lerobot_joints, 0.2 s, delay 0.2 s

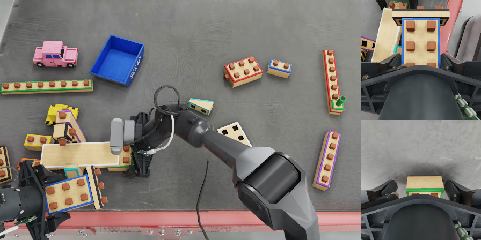R joints 37 123 -91 30 46 -70, 330 85 18, 0 49 -87, -100 -1 0, 85. L joints 15 58 -37 -31 63 -78, 197 228 101, 31 -40 -86, -94 -25 -22, 63. Camera -6 -4 840, 46 -5 -88, -4 -100 3
{"right_j1.pos": 37.2, "right_j2.pos": 122.7, "right_j3.pos": -91.1, "right_j4.pos": 30.1, "right_j5.pos": 46.0, "right_j6.pos": -70.0, "right_grip.pos": 99, "left_j1.pos": 15.0, "left_j2.pos": 58.0, "left_j3.pos": -36.9, "left_j4.pos": -30.6, "left_j5.pos": 62.7, "left_j6.pos": -78.4, "left_grip.pos": 74}

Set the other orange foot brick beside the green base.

{"right_j1.pos": 37.8, "right_j2.pos": 123.2, "right_j3.pos": -90.9, "right_j4.pos": 31.1, "right_j5.pos": 45.8, "right_j6.pos": -71.0, "right_grip.pos": 100, "left_j1.pos": 15.0, "left_j2.pos": 58.0, "left_j3.pos": -36.9, "left_j4.pos": -30.6, "left_j5.pos": 62.7, "left_j6.pos": -78.4, "left_grip.pos": 26}
